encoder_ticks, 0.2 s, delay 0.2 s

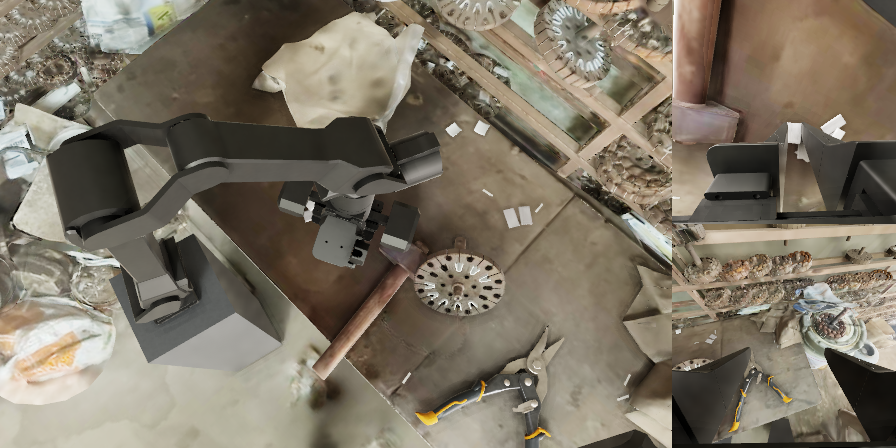R joints -1 70 73 -44 1 0, 351 -237 276, 75 -3 -66, -2 -100 2, 86. L joints -9 99 58 -51 0 131, 275 187 22, -3 1 -100, -64 77 3, 14. Camera 148 3 749, 15 25 -96, 86 -51 0
2042,2845,2877,1544,2063,2045,86,1940,3171,2708,1467,2043,3536,14

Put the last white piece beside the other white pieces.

2042,2845,2877,1544,2063,2045,86,1941,3150,2747,1405,2045,3472,10
